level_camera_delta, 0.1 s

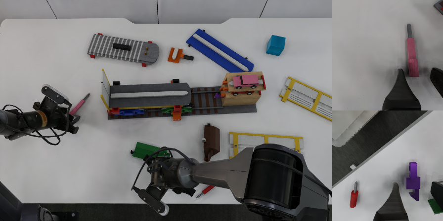R 8 816 124, 8 99 11, -81 -1 59, 55. L -323 827 328, 31 83 46, 85 -1 -53, 45. Camera 845, -1 92 38, 100 1 0

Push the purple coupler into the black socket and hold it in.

R504507499500500500500 L499500505501500502499
